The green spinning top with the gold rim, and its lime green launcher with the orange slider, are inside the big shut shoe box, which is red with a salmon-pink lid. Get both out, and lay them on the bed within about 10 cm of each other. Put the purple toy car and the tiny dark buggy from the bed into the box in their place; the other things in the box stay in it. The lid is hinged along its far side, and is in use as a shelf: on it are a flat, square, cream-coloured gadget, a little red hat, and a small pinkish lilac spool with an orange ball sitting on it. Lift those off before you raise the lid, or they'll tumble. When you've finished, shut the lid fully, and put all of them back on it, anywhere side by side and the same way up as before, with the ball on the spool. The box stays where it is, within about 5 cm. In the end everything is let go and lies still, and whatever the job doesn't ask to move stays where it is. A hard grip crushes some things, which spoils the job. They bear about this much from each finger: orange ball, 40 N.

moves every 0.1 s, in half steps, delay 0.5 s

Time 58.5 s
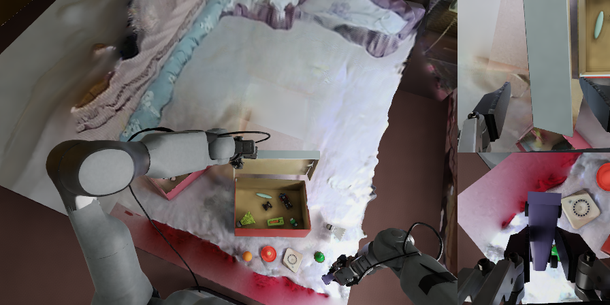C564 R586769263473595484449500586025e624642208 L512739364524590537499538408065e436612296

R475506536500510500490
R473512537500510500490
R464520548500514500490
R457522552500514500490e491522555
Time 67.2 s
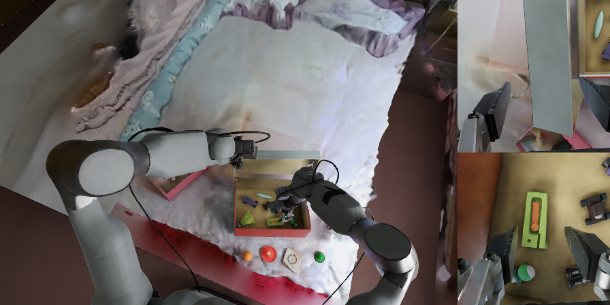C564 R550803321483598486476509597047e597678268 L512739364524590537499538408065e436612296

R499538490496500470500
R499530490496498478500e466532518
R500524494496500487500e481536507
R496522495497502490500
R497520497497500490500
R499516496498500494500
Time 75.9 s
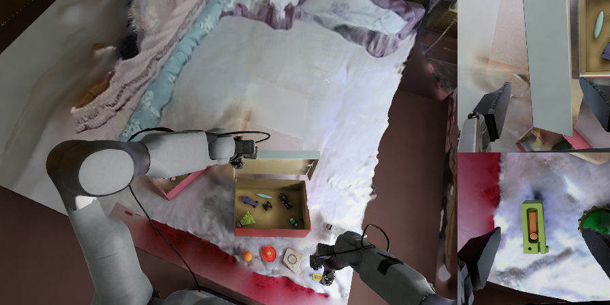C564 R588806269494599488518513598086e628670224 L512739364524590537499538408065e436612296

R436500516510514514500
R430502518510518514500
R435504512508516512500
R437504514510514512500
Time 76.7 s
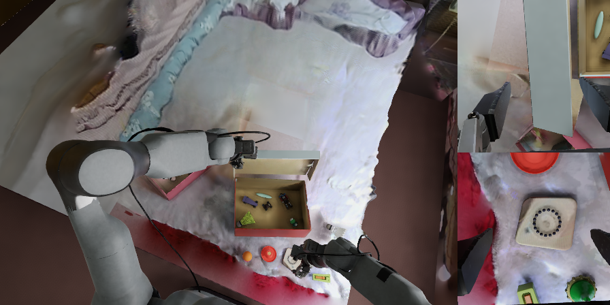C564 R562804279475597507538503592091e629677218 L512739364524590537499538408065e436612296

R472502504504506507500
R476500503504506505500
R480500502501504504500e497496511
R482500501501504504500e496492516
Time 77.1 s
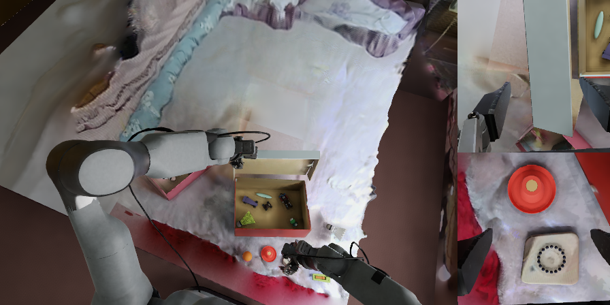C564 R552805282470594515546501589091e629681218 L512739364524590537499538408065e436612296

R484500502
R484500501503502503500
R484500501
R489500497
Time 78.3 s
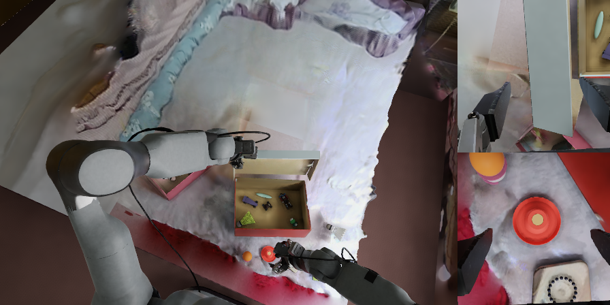C564 R544806284465591521551499586091e628683222 L512739364524590537499538408065e436612296

R496544499 L505508465501502498500
R494552508 L506510455505502495500
R494544502 L503514431506504492500
R501528502 L500514421509506489500e474496489
R501514504 L499512438504506493500
R501508504 L495520439505506495500
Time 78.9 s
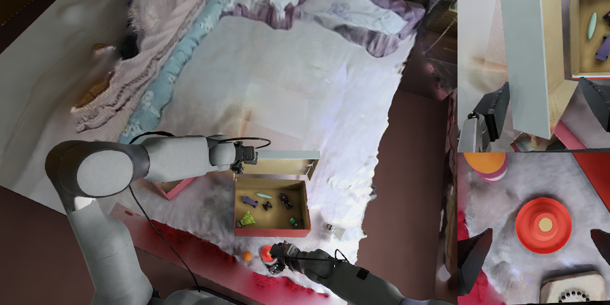C564 R542815284465591522552499586091e626688226 L512741359525589538500540408065e435611295

R501506504 L497520438512508490500
R501506502 L494528427509510493500
R501504502500500500460 L491538430507510496513
R501502502500500500460 L493542431509510493513e491538536
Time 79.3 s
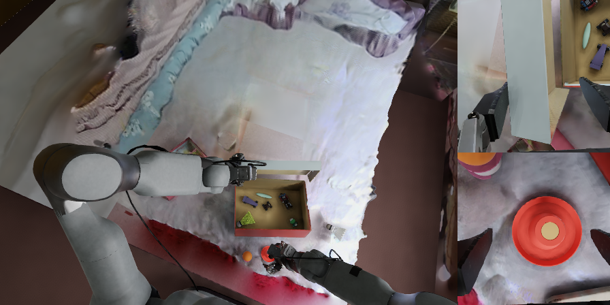C564 R541821284465591521552500585091e624692229 L513743346531585542499544410065e431611294

R501502502500500500469 L492544434507510494509e494542539
R502502499500500500485e497492511 L492548436507512496512
R502500499500500500485e497490511 L491554438510512497510
R504502499500500500485 L489556441506510498508
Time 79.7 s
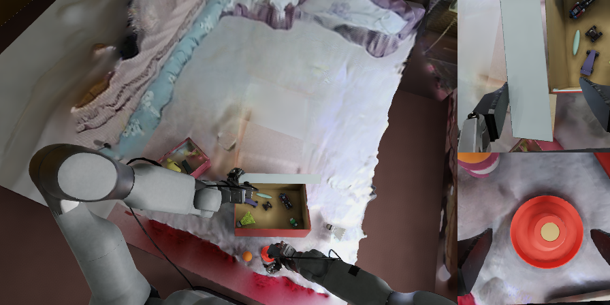C564 R540822285465591521552500585080e624692230 L513746337539578549497554416068e429614296

L489560445506512500513
L490564451511514501511
L488564451507512502507e533588551
L486566456509514504505e530596546
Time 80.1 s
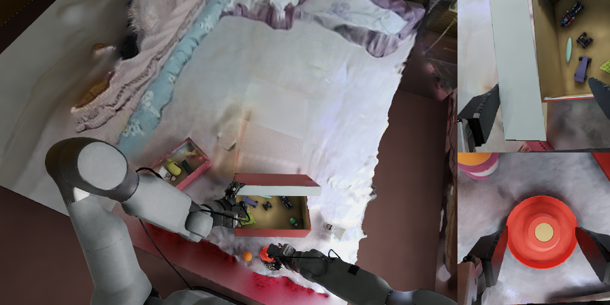C564 R540822285465591522552500586065e624692231 L513754326547571552493562422085e432622304

L486568465513516502500
L484568465510514506500
L484570471512514507500
L487572475517516508500e504610522
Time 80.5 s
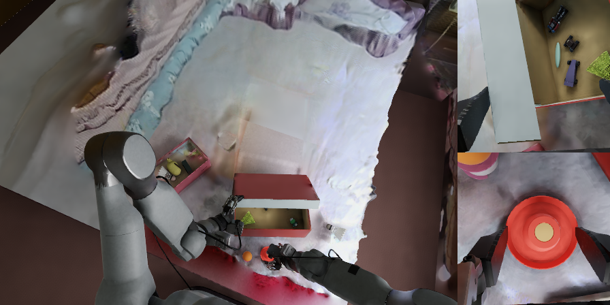C564 R540822285465591522552500586065e624691231 L512765317553566553486568428097e441637314

L486570479513514509500e483600515
L486564487513510509500
Re496492509 L492556494515510508500
Re496492509 L493546491510508506500e496554501
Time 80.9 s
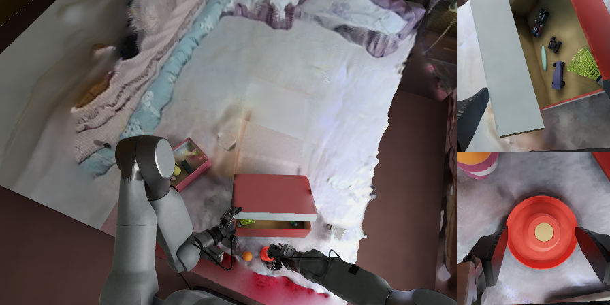C564 R540822285465591522552500585065e624691231 L510776311558561554478576438100e447656321

L493536496508508506500e487542499
L494532500508506506500
L498526501507504504500
L498522499505504505500
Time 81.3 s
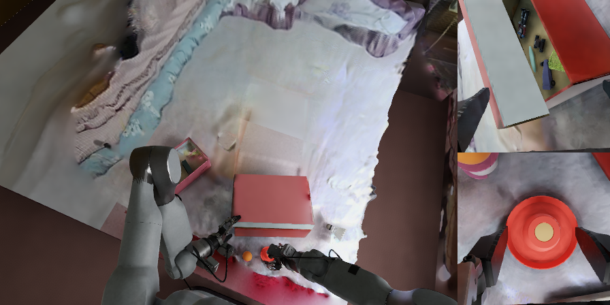C564 R540822285465591522552500585065e624691232 L508789308559559555467580450100e448673324

L498518499505502503500
L498516501505502503500e491522498
L498512499e489514499
L499510502502500501500
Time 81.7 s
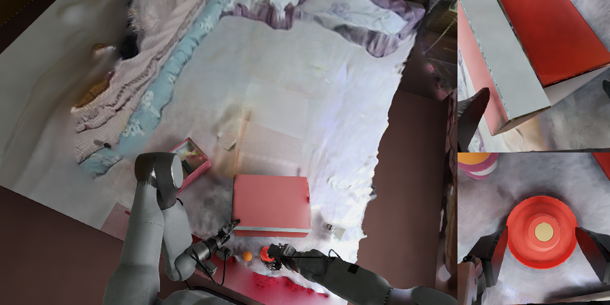C564 R540822285465591522552500585065e623690232 L507796308560558556462582457100e448681324

L501514502504500501500
L501516502507502502500
L499510498
hold
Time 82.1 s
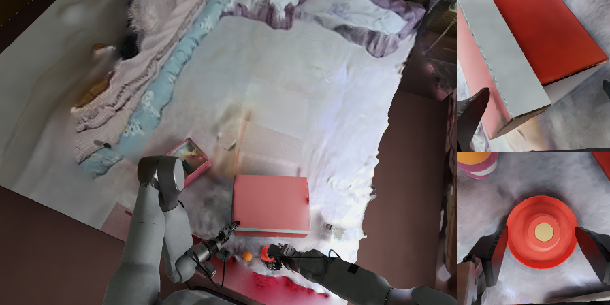C564 R540822285465591522552500585065e623690232 L506798308559557557460582459100e449685323

hold
hold
hold
R502474499
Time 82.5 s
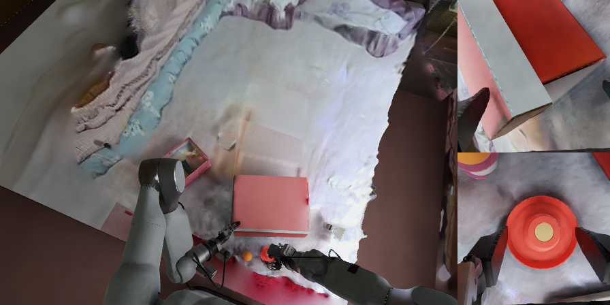C564 R540822285465591522552500585065e624690232 L507800308559556558458583463100e449688323

R505448496
R500408500
R496386501
R494374510
R495372518
R494378539
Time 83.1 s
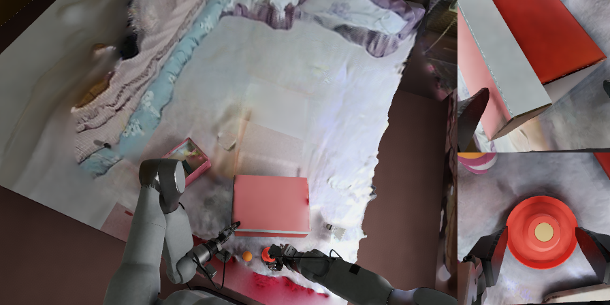C564 R543818284466592521552500585065e625687230 L507801308559556558458583463101e449688323

R492384554
R490416567
R487446572
R491462571e478460556
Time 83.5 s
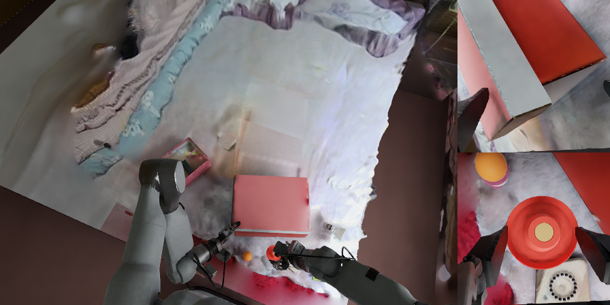C564 R544796285466592520553501585065e628676222 L507801308559556558458583463101e449688323

R495472549e481456543
R498484551
R493494562
R489490578
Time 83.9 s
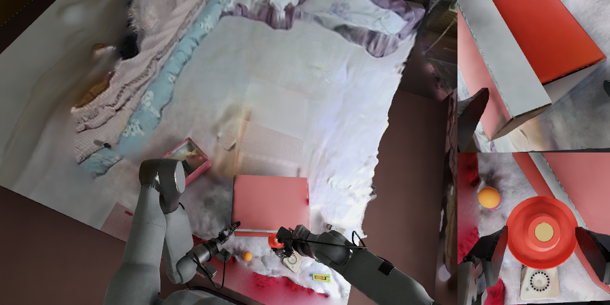C564 R543780296465591521552501585065e628667223 L507801308559556558458583463101e449688323

R491492555e471472550
R489506543e470474548
R494516539
R494518537
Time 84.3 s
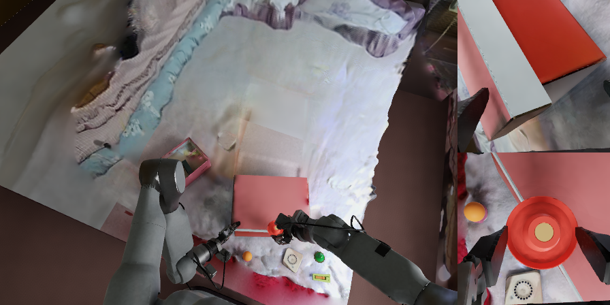C564 R542777307466592521552500585065e623662233 L507801308559556558458583463101e449688323

R492514529
R490510524e478488531
R490502515e478480525
R498504509
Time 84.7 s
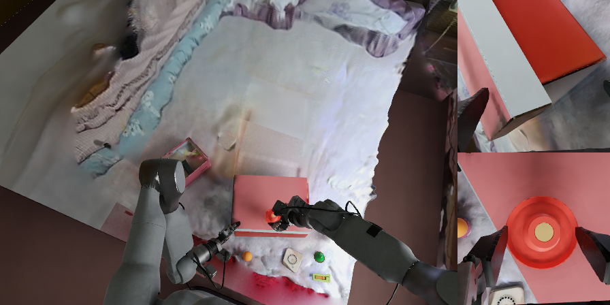C564 R541779318466591521552500585065e618660243 L507801308559556558458583463101e449688323

R497508505
R492512502
R492512500
R492510502e487492514
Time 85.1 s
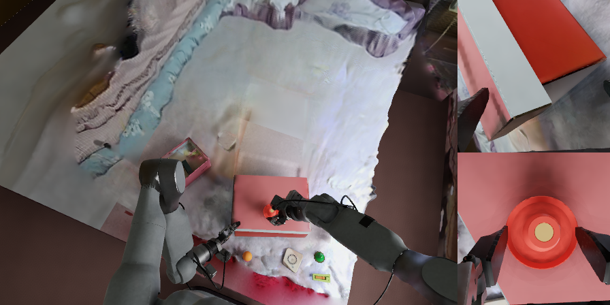C564 R540782321465591521552500585065e615660247 L507801308559556558458583463101e449688323

R492508502e485490515
R496502501
R497498503
R497498503
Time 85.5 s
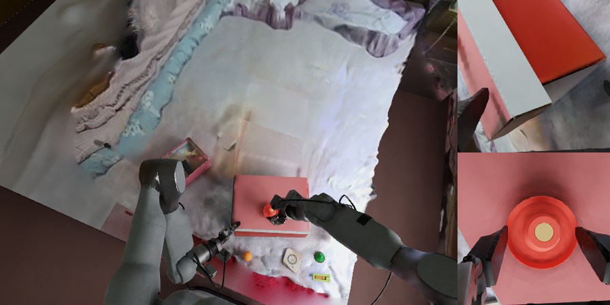C564 R540785322465591521553500585065e613660250 L507801308559556558458583463101e449688323

R496498501
hold
hold
hold
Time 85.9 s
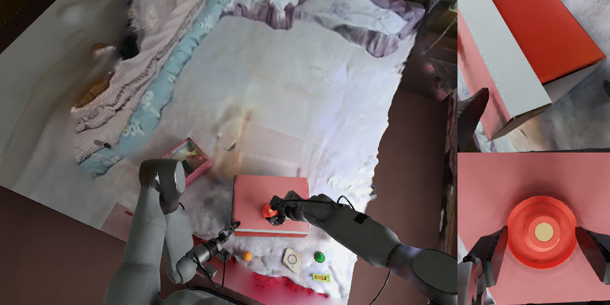C564 R540785322465591521552500585065e612659251 L507801308559556558458583463101e449688323

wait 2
R498498501500500500528 L483482484
R498498501500500500528 L468462468
R498498501500500500521 L476462474
R498498499500500500506 L483462478489498499500
L480454472482496501500
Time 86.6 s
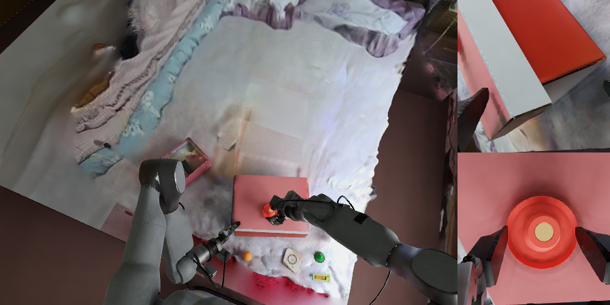C564 R540786322465591522552500585065e612659251 L507801308559556558458583463101e448688323

R505470496e500472492 L498464470476494505468e491430505
R511440495e504454476 L517482472471492506468e509430502
R512448499 L528482488481494499476
R524474474499498498509 L532484495487496498492
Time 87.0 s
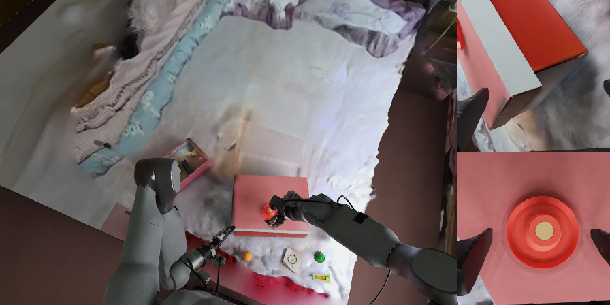C564 R540785322465591522552500585091e612658251 L499796302557560556457580459101e445685323

R535486448498498499509 L526496490482494503500e532450497
R544484442498498499506 L535492492480496502500e536442494
R541496439497498497500 L536492494482498501500
R539506439 L533494499484496501500
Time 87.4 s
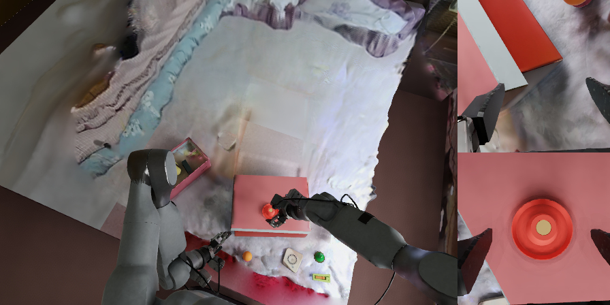C564 R541777322465591522552499585091e613653247 L499793295551572546455568442070e446673324

R538514435498498499500 L534496496482494501500
R525508457 L528494504489496499500
R523512458499498498500 L533492505491498498500
R531516450e514496463 L529500498484496502500
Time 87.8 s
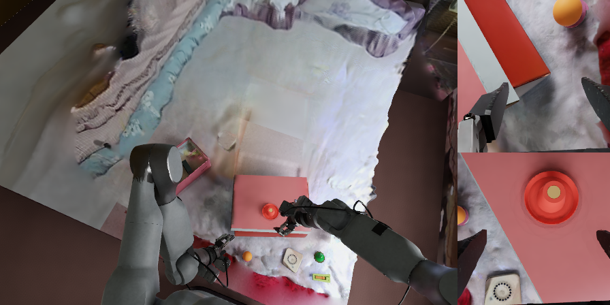C564 R549775311467592520551500586099e617650238 L501795291544582535455555430068e450665323

R536522438498500499500 L536496502482496501500e480478495
R526514459 L529494508489496499500e477488498
R522522460498498499500 L530494510491494498500
R527534455 L529502500484496502500
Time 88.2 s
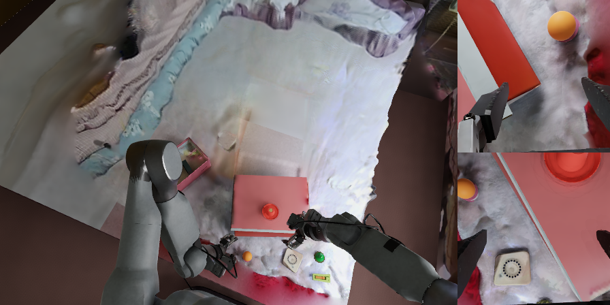C564 R555777301468593519549499587099e621649230 L503797288540588525456543421068e449659322

R532542443497500497500 L535500505482496501500
R520528461 L529496513491496498500
R510538470e510526491 L528498511492496500500
R511554474499498498500e510538499 L527502499484496502500
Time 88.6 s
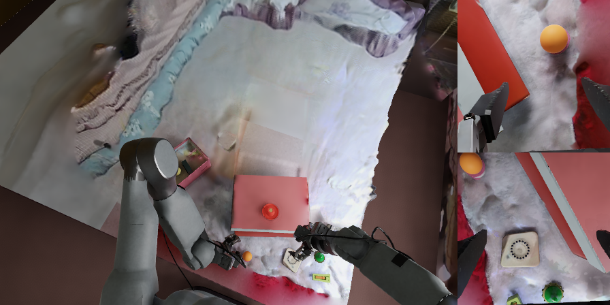C564 R561781292469593518548499588099e624649223 L507798285536592514457530415068e447656322

R512560470 L533500507485496500500e488506501
R509546481498498499500 L528498511490496501500e486508502
R507538490 L524500510494496500500
R503534497 L521498507495498497500
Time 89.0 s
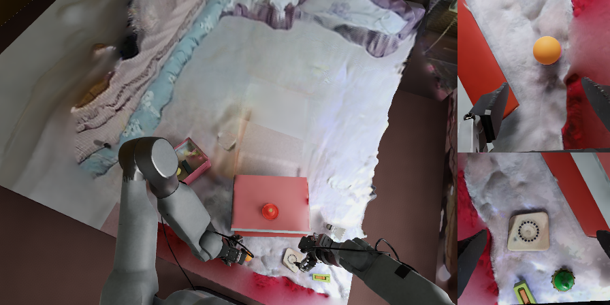C564 R566788284471594517547499588099e625652220 L509800282532595503459516410068e447655322

R502528499 L516498506496498499500
R502522499 L515498508
R502518501 L515498510499498498500
R501518502 L512498507
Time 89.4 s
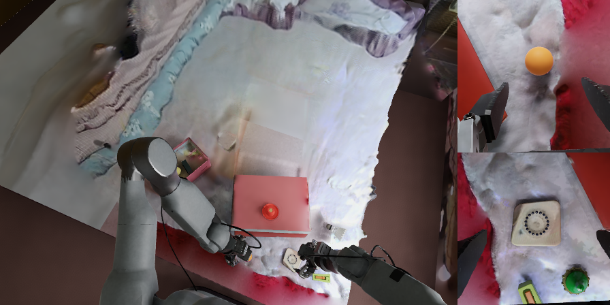C564 R567798279471595515546500589099e626657221 L513801281529595494462506408068e446656322

R501516502499498498500 L513496509499500498500
R502516499 L512496507498500499500
R502514501e502516499 L515496510
R502510501e505514495 L513496511
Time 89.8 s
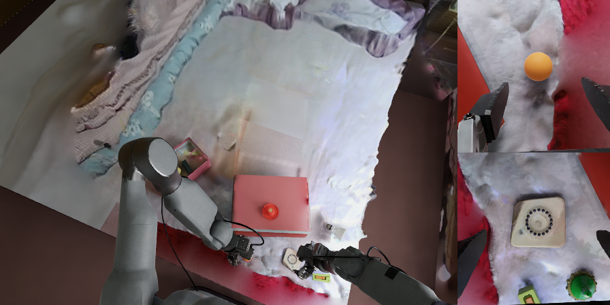C564 R567803279471595515547500589099e626660224 L514801281528595490463501407068e446657322

R502504501 L511496509
R504502501 L511496509
R504502499 L511496509
R504502499 L510496507
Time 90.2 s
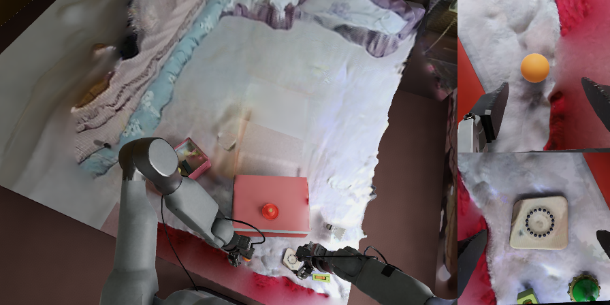C564 R567806279472595514545500589099e626662226 L514801281528595488464499407068e446657322

L508496506
L505496505
L503498503
hold
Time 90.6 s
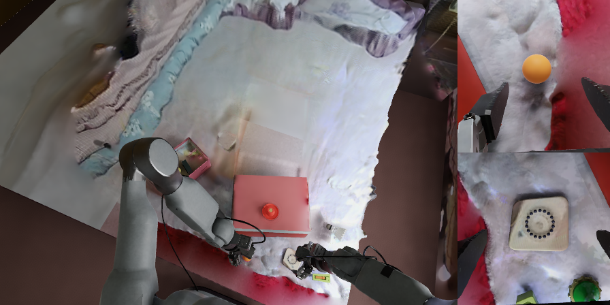C564 R567806279472595514546500589099e626663226 L515802281528595488464499407068e446657322

hold
hold
R498526501500508500500 L506526500
R494550502500514500500 L512552499
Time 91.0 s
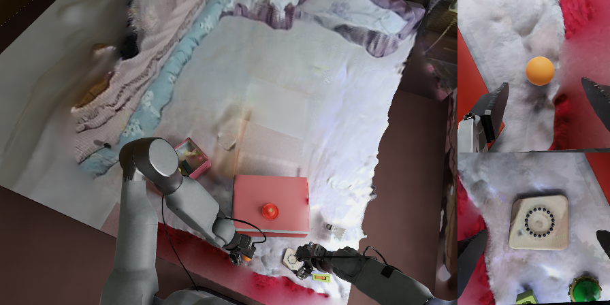C564 R567806279472595514546500589099e626664226 L516801281529595488463500407068e447658322

R492552494498510499500 L509564495
R493538498500506500500 L505556496e502562508
R494526502e499526504 L501548498e491556505
R496520499498504501500 L501536496
R497518503 L501528498
R497518503 L501524498
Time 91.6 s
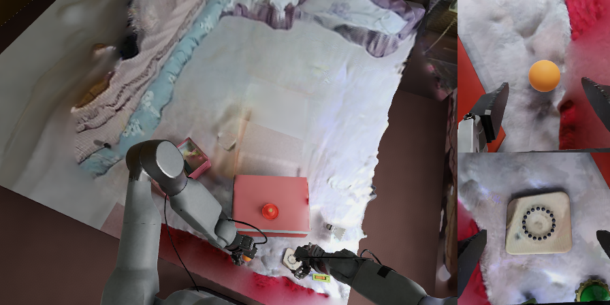C564 R567814279474595516552500586099e626668228 L518809281530595489463501407068e449664323

R495516504500502500500 L501522498
R495512504 L501518496e490528501
R496508501 L499512498e484524501
R496508501 L499512496
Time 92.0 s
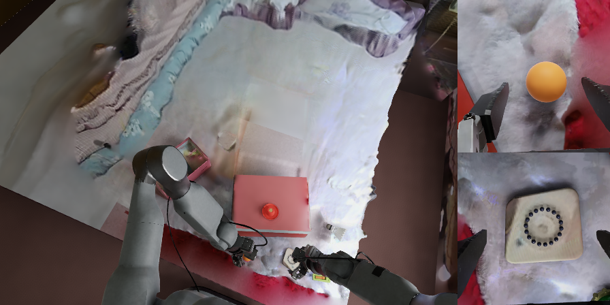C564 R566818279474595517554500584099e626673229 L519816281529595489463500407068e450672324

R495512504 L499514498
R495510504 L499514498
R496508501e501510498 L499512498
R496504501502500499465e501508496 L499508496498500501462
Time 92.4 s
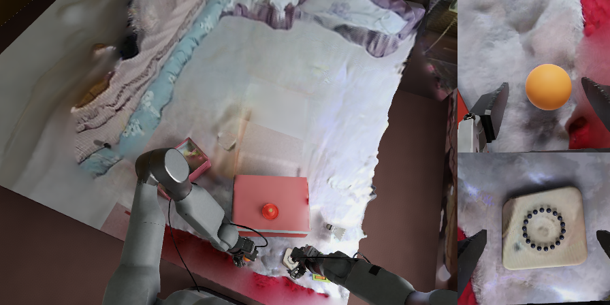C564 R566821280474595517555500584099e625675231 L519819281529595489463501407068e450676324

R498502501500502500465 L497504497498500501462e490508501
R498500499500500500474 L498502499498500501473e490508501
R499500498500500500483 L498502499498498501490
R498500499500500500483 L498502499500498500490
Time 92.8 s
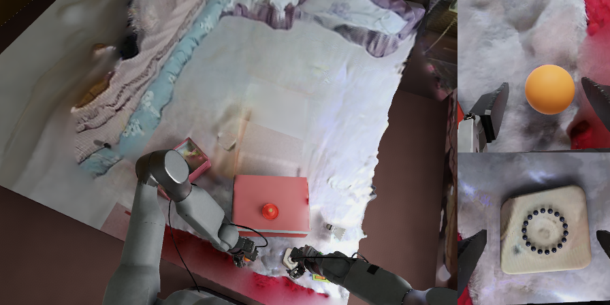C564 R565823280474595517555500584099e625676232 L520822281529595489463500407068e450679324

R498500499500500500483 L496502499501500502490
L495502497
L497502497
L498502499
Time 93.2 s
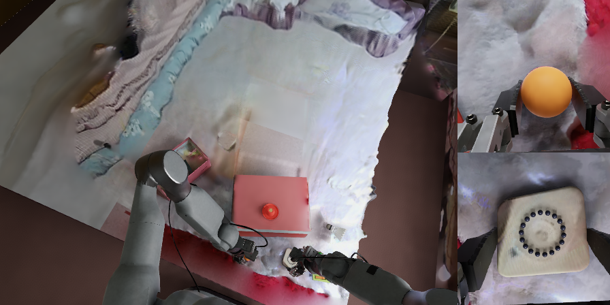C564 R565823280475595517555500583081e625677231 L520822281529595488463500407041e449680324

hold
hold
R501476498 L496478499
R503452497500498500490 L494454502
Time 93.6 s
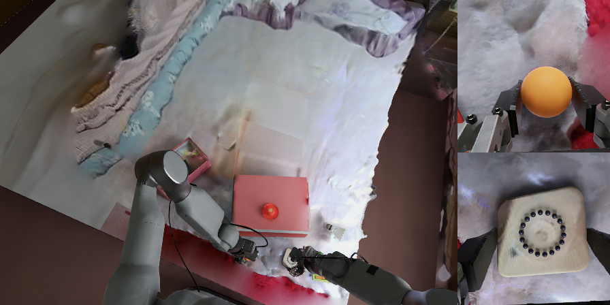C564 R565823280475595518555499583081e626675230 L520822281529595488463500407041e448678324

R504418505502494501490 L500418506
R504396505502490501490 L500396508
R504386515502490501490e514444434 L502384514
R504386522502490501490e509452435 L502384520
R502388543504490501490 L503388539
R502392558504490499490 L503394553
R502410580504490499490 L505412577
